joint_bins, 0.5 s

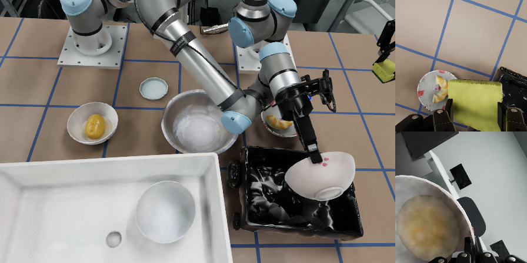R joints 140 -29 55 -205 -130 -61, 642 313 298, 99 17 -4, 11 -45 89, 7. L joints -57 -81 -94 -93 92 -75, 435 506 366, 0 0 -100, 94 35 0, 47. Camera 870 18 798, -50 6 -86, 1 100 6

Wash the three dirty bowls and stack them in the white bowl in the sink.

127 131 129 111 137 111 0 128 128 128 128 128 128 21
